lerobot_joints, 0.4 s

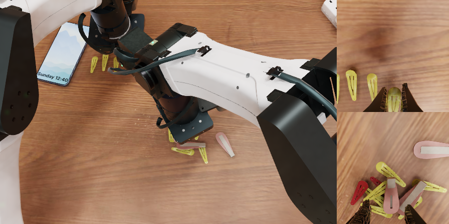R joints 45 117 84 -60 7 106, 284 -2 46, 9 -9 -99, -86 -51 -3, 33. L joints -14 127 98 -50 -4 -16, 454 132 43, 19 0 -98, 1 -100 0, 12. Camera -6 -24 699, 44 8 -90, 7 -100 -6
{"right_j1.pos": 44.5, "right_j2.pos": 116.8, "right_j3.pos": 83.7, "right_j4.pos": -59.5, "right_j5.pos": 7.3, "right_j6.pos": 105.8, "right_grip.pos": 34, "left_j1.pos": -14.3, "left_j2.pos": 126.7, "left_j3.pos": 98.0, "left_j4.pos": -50.3, "left_j5.pos": -3.6, "left_j6.pos": -15.7, "left_grip.pos": 13}

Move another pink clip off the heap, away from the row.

{"right_j1.pos": 44.3, "right_j2.pos": 119.1, "right_j3.pos": 83.3, "right_j4.pos": -58.5, "right_j5.pos": 7.6, "right_j6.pos": 106.1, "right_grip.pos": 31, "left_j1.pos": -14.2, "left_j2.pos": 129.6, "left_j3.pos": 97.9, "left_j4.pos": -49.1, "left_j5.pos": -4.1, "left_j6.pos": -19.3, "left_grip.pos": 0}
